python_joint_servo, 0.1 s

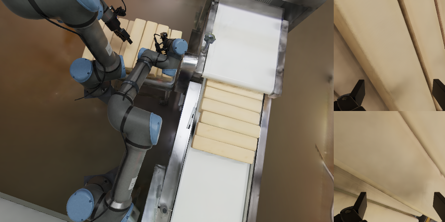R joints -25 -159 -43 -39 116 -130, 435 556 16, -20 57 -79, -28 74 61, 87. L joints 8 -93 -139 -66 65 61, 207 575 34, 48 -36 -80, 53 -61 59, 88. Camera 343 -76 969, 7 19 -98, 99 -9 6
right.servo_j([-0.445, -2.783, -0.747, -0.689, 2.020, -2.271])
right.gripper.move(0.087)
left.servo_j([0.140, -1.621, -2.430, -1.143, 1.140, 1.056])
left.gripper.move(0.088)

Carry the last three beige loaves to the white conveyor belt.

right.servo_j([-0.436, -2.801, -0.758, -0.658, 2.016, -2.263])
left.servo_j([0.135, -1.700, -2.456, -1.037, 1.137, 1.051])
